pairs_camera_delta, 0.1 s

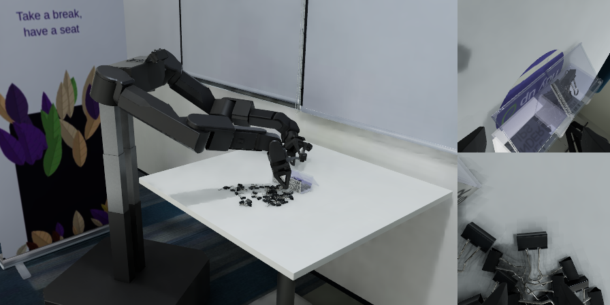R 213 121 1832, 28 92 28, 1 29 -96, 31. L 293 30 2087, 13 81 -57, 50 -56 -67, 60. Camera 802, 0 -94 -34

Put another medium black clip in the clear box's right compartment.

R: position x=+5 y=+10 z=+2 rotation rx=+1.7 ry=-1.1 rz=-4.3 grip=+11 | L: position x=+0 y=+0 z=+0 rotation rx=+0.0 ry=+0.0 rz=+0.0 grip=+1
